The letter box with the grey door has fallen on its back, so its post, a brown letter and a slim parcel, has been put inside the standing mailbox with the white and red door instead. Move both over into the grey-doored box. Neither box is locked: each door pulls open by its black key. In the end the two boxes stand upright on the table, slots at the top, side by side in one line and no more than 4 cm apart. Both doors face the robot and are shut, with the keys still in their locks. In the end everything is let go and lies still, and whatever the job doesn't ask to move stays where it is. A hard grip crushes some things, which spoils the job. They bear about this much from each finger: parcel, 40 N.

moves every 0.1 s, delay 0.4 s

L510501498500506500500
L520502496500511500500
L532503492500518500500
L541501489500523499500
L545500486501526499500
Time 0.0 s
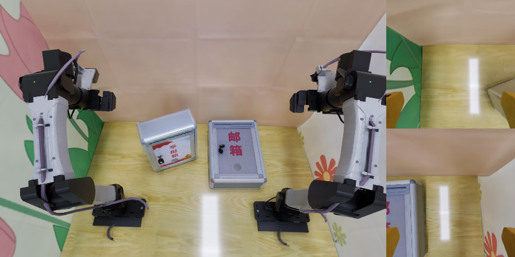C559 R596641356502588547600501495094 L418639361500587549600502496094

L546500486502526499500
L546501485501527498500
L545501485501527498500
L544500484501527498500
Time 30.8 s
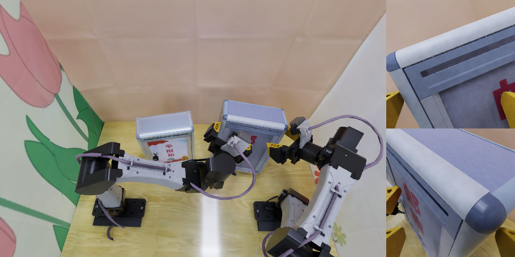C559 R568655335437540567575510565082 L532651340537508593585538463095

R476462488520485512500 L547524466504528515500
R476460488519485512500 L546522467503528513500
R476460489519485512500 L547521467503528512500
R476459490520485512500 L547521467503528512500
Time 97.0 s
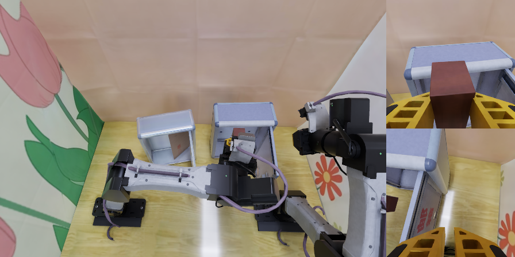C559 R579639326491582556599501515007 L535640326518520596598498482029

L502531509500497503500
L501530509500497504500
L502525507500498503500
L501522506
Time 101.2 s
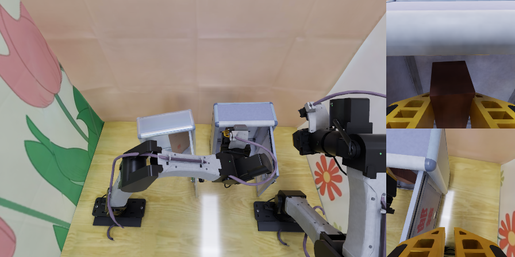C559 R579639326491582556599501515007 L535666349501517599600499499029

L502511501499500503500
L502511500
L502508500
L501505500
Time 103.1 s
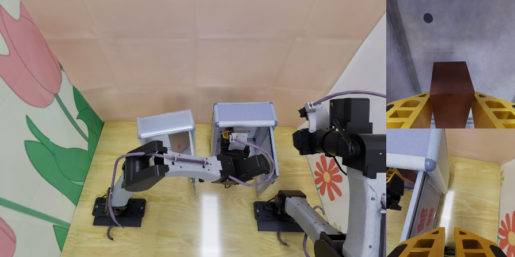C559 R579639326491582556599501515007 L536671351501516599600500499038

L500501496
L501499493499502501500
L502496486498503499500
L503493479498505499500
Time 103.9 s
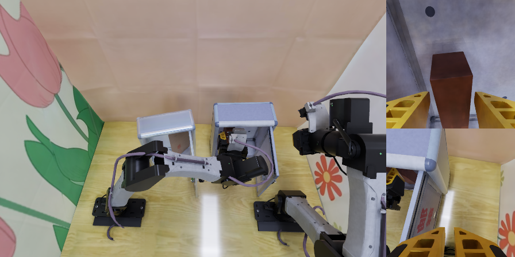C559 R579639326491582556599501515007 L534673350499517599600506500042

L506451470500507488500
L503445473500506488500
L498444475500506491500
L496442474500506491500
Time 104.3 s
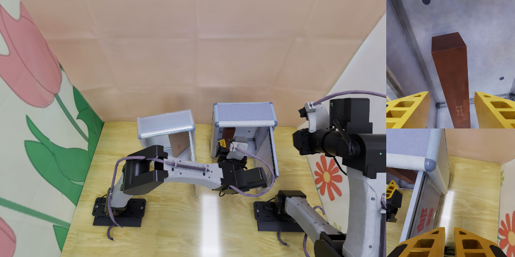C559 R579639326491582556599501515007 L533674342503520598599514494042

L498450479500505490500
L494449482500505490500
L487448484500504492500
L483443482500505494500
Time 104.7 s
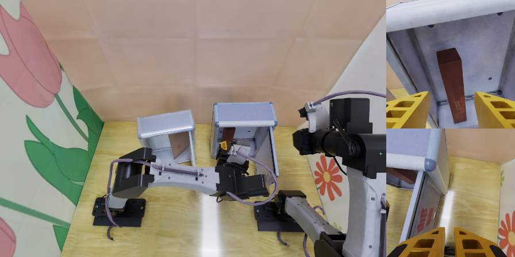C559 R579639326491582556599501515007 L533664335509520597598513488042

L488450485500504492500
L483452488500504491496
L477454489500504493500
L470452488501504495500
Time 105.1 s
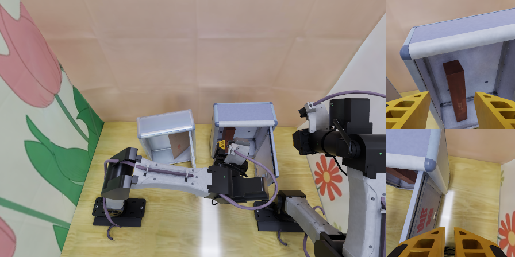C559 R579639326491582556599501515007 L531655331513521597598513485042

L476462490501504496500
R498500501500499500500 L473468492501503496500
R495500501500498500500 L467474493502503499500
R494500501500497501500 L460473492502503500500
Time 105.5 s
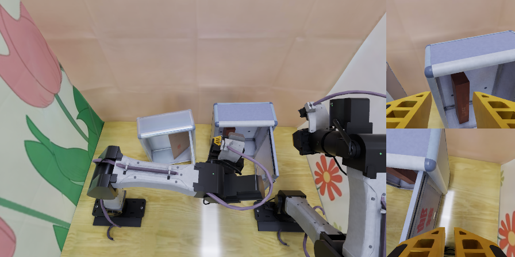C559 R579639326491582556599501515007 L525642328516520597598509481039

R496500501 L468475493502503499500
R491500502500495501500 L466479494503502497500
R485499503501492502500 L462487495503502499500
R480499503501489502500 L455489495504502500500
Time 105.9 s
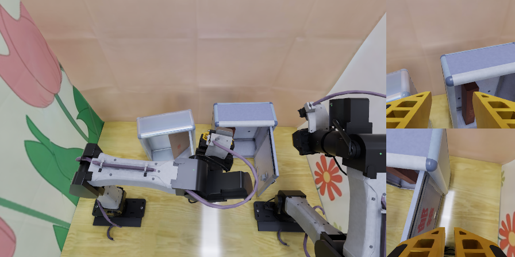C559 R578639326490582556599501516007 L517634327519520596598508479039

R485500503500492502500 L466487496503502498500
R482501502499491503500 L466493497504502498495
R477502503499489504500 L463502497504501500495
R471502503500485504500 L457507497504501501500
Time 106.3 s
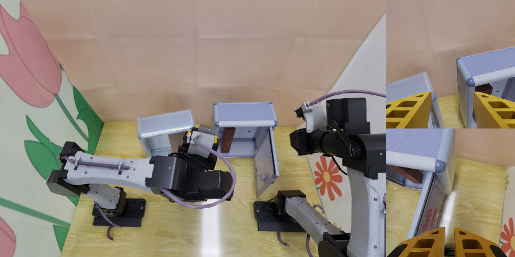C559 R575639326486582556598501522007 L506631326520519596597509478039

R478503501499490503500 L469500498504501498500
R477506500498489503500 L474507499504500495500
R474507500498488503500 L474517500504500497500
R469508500497486503500 L471526501504499499500
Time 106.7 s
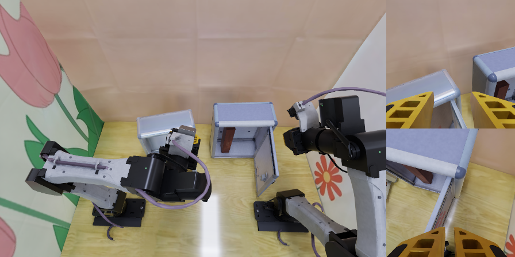C559 R570638327478581555594503533007 L494631327521517596597511477034

R478508499497490502500 L479515500503500497500
R477510498497490502500 L486517500503499495495
R474511497498488502500 L490525500503499495495
R469512496498485503500 L490534501503499496500
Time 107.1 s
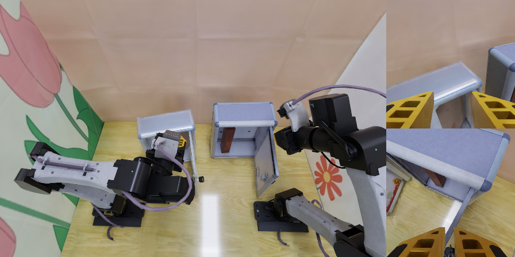C559 R564638327470579554590505544007 L485636327520514597597512478034

R477511496497489502500 L492523501502499497500
R476513495497489501500 L492522501502499498500
R472515494498486501500 L494526502502499496500
R468517493498484501500 L493536503501499496500
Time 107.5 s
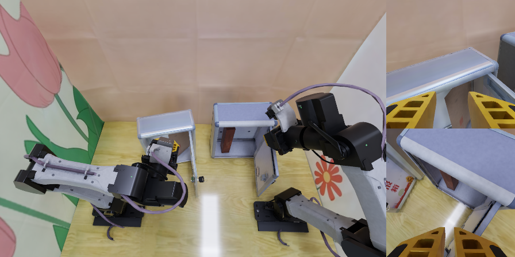C559 R555639328460578548582507557007 L480647328518512598597512480030

R477515493497489501500 L492524503
R475517492497488501500 L492525503500499501500
R471520491498486501500 L493529504
R467523489498483500500 L493537505498499499500
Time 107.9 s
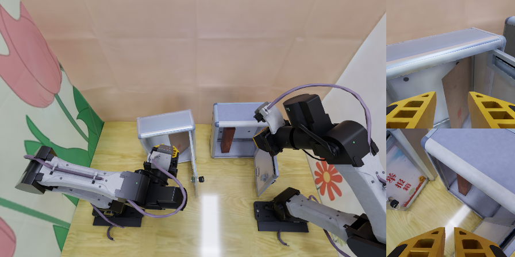C559 R547642327452577543574508567007 L479658329518511598598508481030

R466526487498482500500 L492538505497500502500
R464528486499481500500 L494536505496501502500
R468528485499482500500 L495532505495502501500
R469530483500481500500 L496528506495504503500
